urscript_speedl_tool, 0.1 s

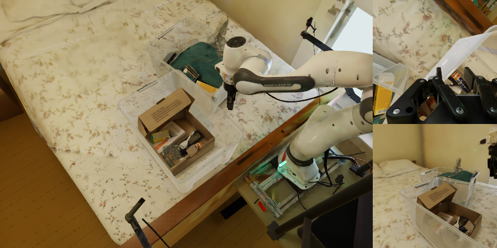R 204 989 693, 8 99 -7, -21 -5 -98, 43. Camera 1262, 0 86 51, 100 0 0

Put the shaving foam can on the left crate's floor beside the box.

speedl(in_tool([-0.203, 0.104, 0.011, -0.01, -0.05, -0.58]), a=5)
rq_move(130)
